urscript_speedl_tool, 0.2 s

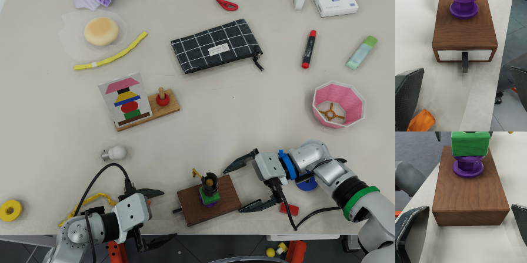R 79 641 176, -87 38 -31, -33 0 94, 83. L -65 635 125, 82 49 29, 34 0 -94, 82. Camera 671, 0 90 44, 100 0 0

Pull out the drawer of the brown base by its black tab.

speedl(in_tool([-0.005, -0.002, 0.025, 0.00, 0.00, 0.00]), a=5) # right
rq_move(0) # right
speedl(in_tool([-0.020, 0.001, -0.028, -0.01, -0.06, 0.00]), a=5) # left
rq_move(0) # left
